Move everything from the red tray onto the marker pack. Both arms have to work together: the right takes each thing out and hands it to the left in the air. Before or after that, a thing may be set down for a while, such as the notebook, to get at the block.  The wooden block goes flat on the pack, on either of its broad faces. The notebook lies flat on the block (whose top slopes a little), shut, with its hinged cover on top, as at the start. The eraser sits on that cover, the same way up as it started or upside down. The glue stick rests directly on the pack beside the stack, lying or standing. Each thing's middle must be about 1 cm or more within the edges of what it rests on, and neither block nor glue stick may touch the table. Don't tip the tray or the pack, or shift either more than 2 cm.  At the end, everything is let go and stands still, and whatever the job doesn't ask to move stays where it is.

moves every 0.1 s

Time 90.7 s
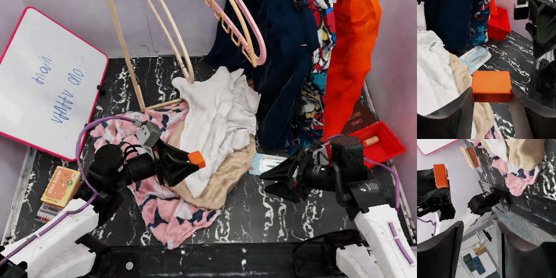C560 R539693333422549539535586462040 L495688346591506541540463416041

R533537512503514482495 L468534519491489516490
R531534512502513483495 L471529517492490515490
R535534513502514482500 L468524519492490515490
R538533513502515480500 L465523519492489515490
R534529511502513483500 L469521515492491513490
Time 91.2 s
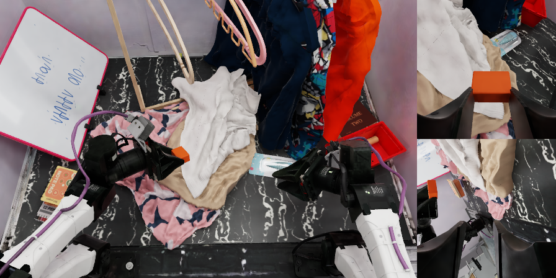C560 R549700339439559553543581460035 L484695354582522553557466425041

R537528511502513482500 L466523514490490514490
R540527511501513481500 L464525511489490515490
R537525509501512482500 L467523510489491514490
R542523510501513481500 L461523510488489514490
R545520510501513479500 L459524507487490515490
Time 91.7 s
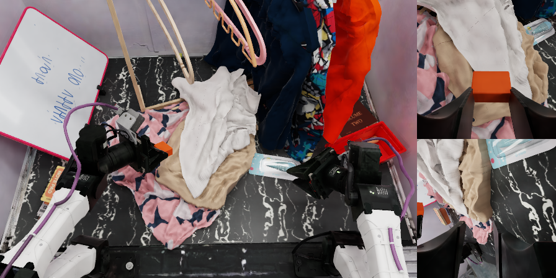C560 R561705343458566563551574457035 L472699360570537561571471436041

R541518509501512482500 L465521504488491513490
R543515509501512481500 L460520502488491514490
R544511510501512480500 L459520499486491514490
R542509510501511482500 L462518498487492513490
R546506512502512481500 L458518496486491513490
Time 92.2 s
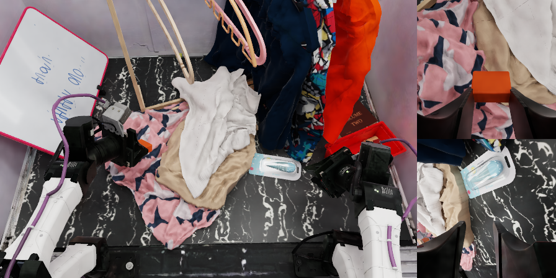C560 R574709346479571567557564449035 L458703364555552566583478448041

R550500515503512479500 L459519491485492514490
R548496517505511479500 L461518490485492512490
R551492520505511478500 L458517488484492513490
R553491521506511477500 L457518485483493513490
R553490520505511478500 L459517484483493513490
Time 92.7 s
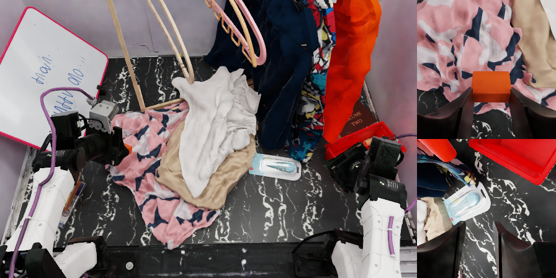C560 R588710351501573569562553443035 L443706365538566565591487460041

R555488522506512477500 L456515481482493513490
R556486523506512477500 L456514477481494514490
R553486522506511478500 L459512477482495512490
R554484524506512477500 L459512474481495512490
R555483527505513476500 L459512471479496512490
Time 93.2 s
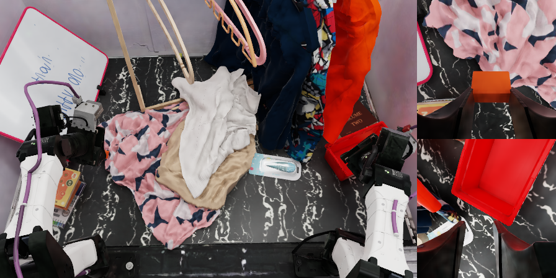C560 R602710357521571567566541437035 L427708362520580557595498469041

R552484526505512477500 L462511471480496511490
R552485527505513477500 L461510469479496510490
R551486528505513476500 L461510467478497510490
R547486527505513478500 L464509467478497509490
R545489528505513478500 L465510467478498508490
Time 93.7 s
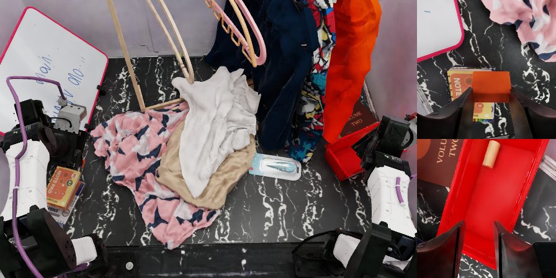C560 R616712365541566563565527429035 L411709357504590543596507475041

R541489527505513480500 L469510467478499507490
R537490525505512481500 L473510468480499505490
R533491522505511484500 L478509471481499504490
R528490518506510486500 L484508473484500502490
R525490516506509488500 L488506475485500501490
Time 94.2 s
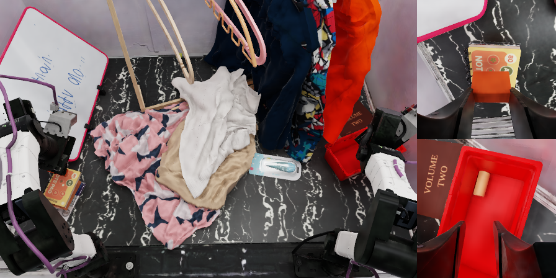C560 R624715373555560559562518424035 L400712352495596529596513475041

R521490513506508489500 L491505477487500500490
R518489511505506491500 L495504480488499499490
R516490509505505492500 L499504482490499498490
R514492507504505493500 L502504483491499497490
R514494507504505493500 L503503484492499497490
